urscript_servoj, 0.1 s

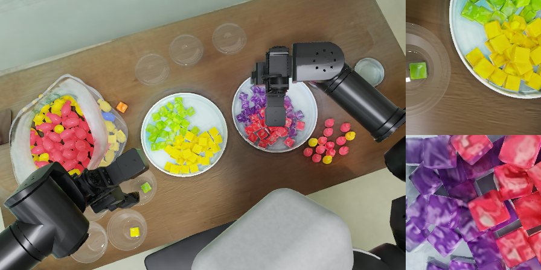R joints -29 -37 30 -87 65 -43 79, 477 -275 20, 24 -10 -97, 40 92 0, 19. L joints -81 65 -93 -134 47 63 -29, 334 158 122, 3 -31 -95, -100 -9 0, 35. Camera 165 47 1105, 21 -9 -97, -41 -91 0
servoj([-0.5117, -0.6477, 0.5307, -1.5140, 1.1377, -0.7529, 1.3807]) # right
rq_move(201) # right
servoj([-1.4092, 1.1284, -1.6208, -2.3436, 0.8284, 1.1027, -0.4990]) # left
rq_move(158) # left

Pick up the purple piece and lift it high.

servoj([-0.5128, -0.6515, 0.5252, -1.5257, 1.1229, -0.7542, 1.3990]) # right
rq_move(216) # right
rq_move(156) # left
